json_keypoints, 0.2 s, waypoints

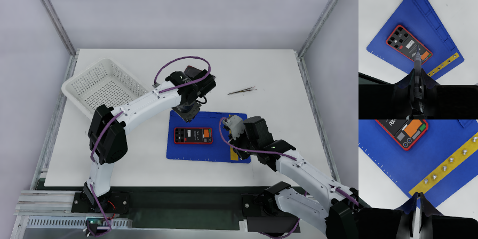R 205 -189 57, 47 39 -79, 68 -73 4, 8. L 292 -9 144, 32 7 -95, 72 -67 19, 14. Camera -157 15 946, 48 1 -88, 2 -100 -1
{"right": {"points": [147.8, -235.3, 151.7, 195.1, -178.2, 56.3, 214.3, -199.0, 57.6]}, "left": {"points": [253.9, -17.1, 257.5, 304.0, -20.6, 147.2, 279.6, 2.1, 140.6]}}

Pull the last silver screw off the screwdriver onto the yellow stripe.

{"right": {"points": [158.3, -230.0, 136.8, 196.0, -181.9, 32.9, 211.6, -199.1, 33.2]}, "left": {"points": [219.5, -25.0, 267.6, 289.3, -18.6, 169.7, 277.6, -3.3, 164.4]}}
